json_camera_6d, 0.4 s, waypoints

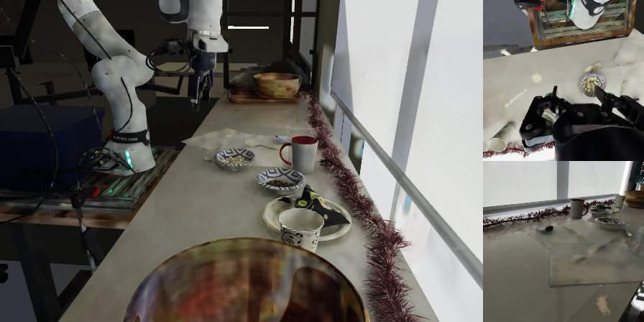R -120 -161 1034, -9 90 43, 24 -40 88, 88. Camera 477, 0 -93 -37
{"arm": {"position": [-0.120, -0.161, 1.034], "rotation": [-0.967, -0.182, 0.177, 0.237, -0.403, 0.884], "gripper": 0.088}}

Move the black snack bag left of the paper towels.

{"arm": {"position": [-0.010, -0.143, 0.949], "rotation": [-0.738, -0.343, 0.582, 0.651, -0.132, 0.747], "gripper": 0.088}}
